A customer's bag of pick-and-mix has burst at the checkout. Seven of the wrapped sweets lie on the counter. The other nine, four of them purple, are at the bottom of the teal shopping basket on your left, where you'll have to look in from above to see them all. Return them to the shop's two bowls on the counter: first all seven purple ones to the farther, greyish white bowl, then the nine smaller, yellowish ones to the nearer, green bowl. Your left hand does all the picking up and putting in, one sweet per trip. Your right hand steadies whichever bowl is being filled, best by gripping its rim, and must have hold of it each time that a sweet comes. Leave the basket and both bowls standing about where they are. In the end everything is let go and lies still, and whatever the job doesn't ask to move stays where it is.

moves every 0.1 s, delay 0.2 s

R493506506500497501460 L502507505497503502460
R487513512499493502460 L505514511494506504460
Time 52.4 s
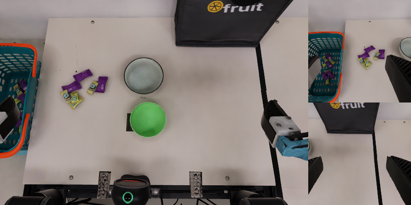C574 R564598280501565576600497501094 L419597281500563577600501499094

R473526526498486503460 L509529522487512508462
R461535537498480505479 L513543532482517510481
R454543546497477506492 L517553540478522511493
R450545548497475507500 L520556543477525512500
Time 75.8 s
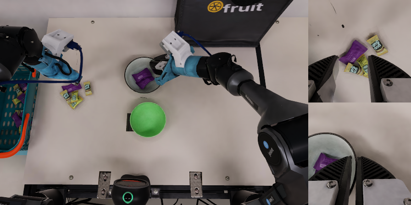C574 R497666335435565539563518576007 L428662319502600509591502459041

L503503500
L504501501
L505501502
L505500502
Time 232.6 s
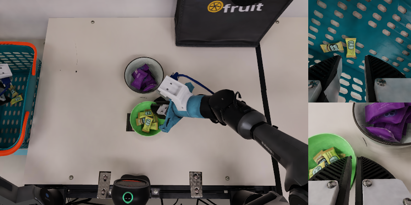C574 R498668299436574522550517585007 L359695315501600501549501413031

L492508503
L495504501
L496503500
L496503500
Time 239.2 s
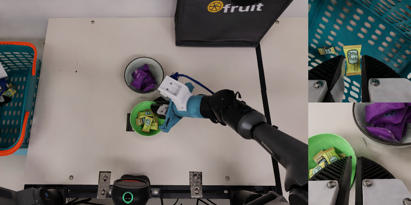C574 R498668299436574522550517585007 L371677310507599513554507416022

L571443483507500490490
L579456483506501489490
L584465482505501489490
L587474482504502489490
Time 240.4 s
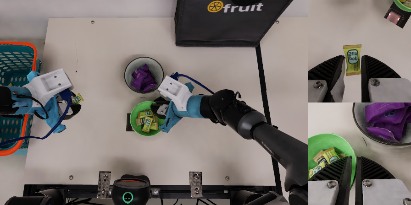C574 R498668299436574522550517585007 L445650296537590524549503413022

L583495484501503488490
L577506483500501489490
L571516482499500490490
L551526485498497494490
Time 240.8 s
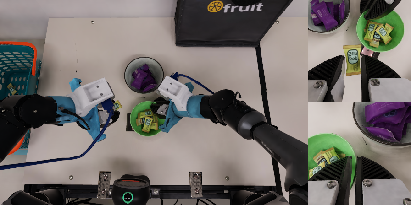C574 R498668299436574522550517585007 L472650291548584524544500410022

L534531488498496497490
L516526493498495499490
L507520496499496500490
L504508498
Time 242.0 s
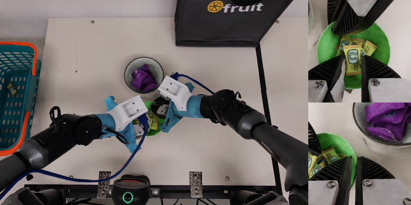C574 R498668299436574522550517585007 L489665285550584523548496413022

L501497500
L501497500
L501497500
L501498500
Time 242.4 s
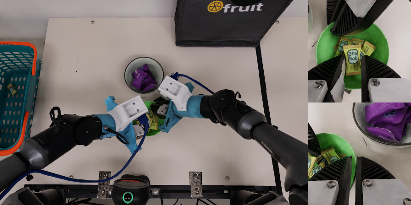C574 R498668299436574522550517585007 L489665285550583523548495413022

hold
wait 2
L500499500500500500514
L500499500500500500512
L500499500500500500509
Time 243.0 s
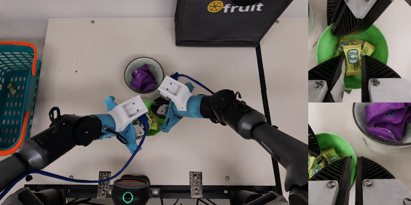C574 R498668299436574522550517585007 L489664285550583523548495413023

hold
hold
hold
L501489502501496497500
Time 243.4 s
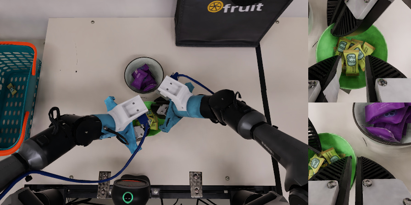C574 R498668299436574522550517585007 L489664285550583523549495413033

L502477503501491494500
L489465509501481492500
L474460515500473491500
L449467521500466492500
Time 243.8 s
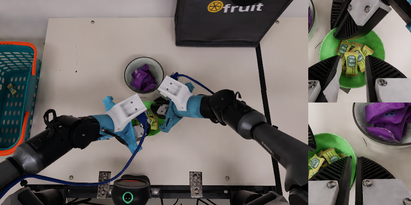C574 R498668299436574522550517585007 L489659285552581527554493416033

L430478525499462494500
L417492525498460497500
L413501524497461499500
L412505523497461500500
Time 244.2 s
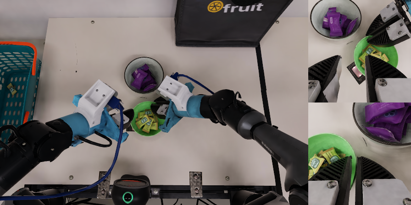C574 R498668299436574522550517585007 L474647292546575547580489441033

L412506522497462501500
L412507521497462501500
L412507520497462502500
L412508520497462502500
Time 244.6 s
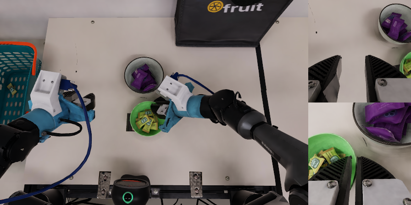C574 R498668299436574522550517585007 L445646301521576561598487483033

L412509521496462502500
L413513522495463501500
L415516522495464501500
L417525522494465500500
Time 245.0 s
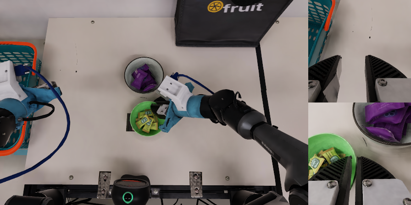C574 R498668299436574522550517585007 L416648308492578562596489527033

L419533522494466499500
L425544521493467498500
L431552521494469498500
L437560521494471498500
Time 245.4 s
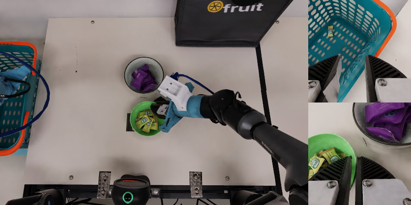C574 R498668299436574522550517585007 L389656315469582547577492564033

L442565520495472498500
L447567519496473499500
L451568516496474500500
L458560511497478501500
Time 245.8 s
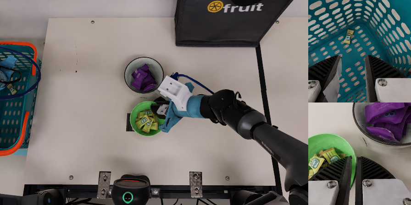C574 R498668299436574522550517585007 L369675323458586529551496586033

L465553506497481502500
L474539502498486502500
L480529500498489502500
L488517498498494501500
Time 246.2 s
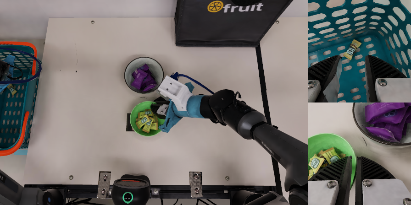C574 R498668299436574522550517585007 L356694328452586517529498596033

L493510496498497500500
L496507495
L496506494
L497507494
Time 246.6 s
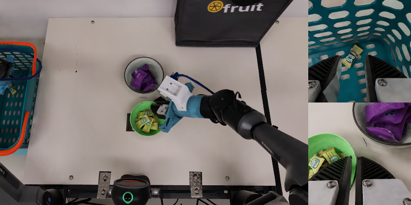C574 R498668299436574522550517585007 L353698329450585513523498597033

L498507494
L498506494
L499503496
L500501498
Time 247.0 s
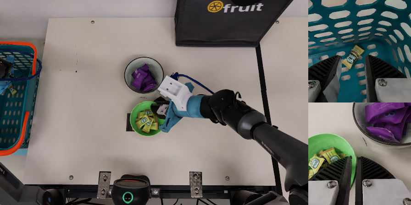C574 R498668299436574522550517585007 L353699329450585512522499598033

hold
hold
hold
L498509499499504501518
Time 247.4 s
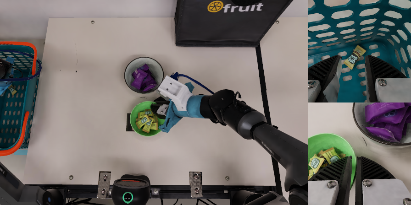C574 R498668299436574522550517585007 L352699328450586512522500598033

L496517498498507501518
L495525499499509500510
L495531500500509500500
L496529503502506499500
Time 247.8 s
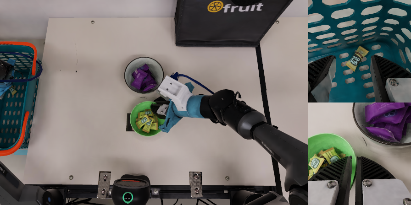C574 R498668299436574522550517585007 L351702327449585511525503597050

L496525504503504499500
L498518503502502499500
L499513504
L500507505
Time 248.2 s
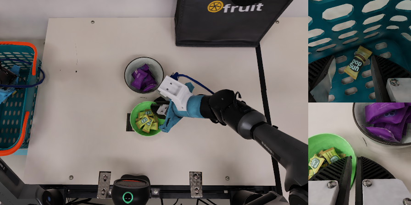C574 R498668299436574522550517585007 L349711327450586515531502595050

L501505505
L502505503
L502505502
L502505502
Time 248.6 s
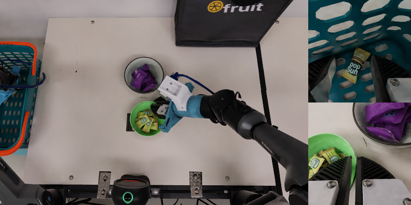C574 R498668299436574522550517585007 L349712328450585515532501595050

L502505502
L502504501
L502504500
L502504499
L502504499500501499460
L502504499500501499460
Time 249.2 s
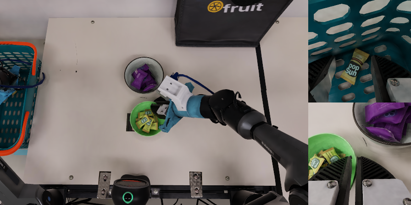C574 R498668299436574522550517585007 L348712328450585516532501595050

L502502499500501499463
L503502499500500499479
L504502499500500499479
L504502498500500499479
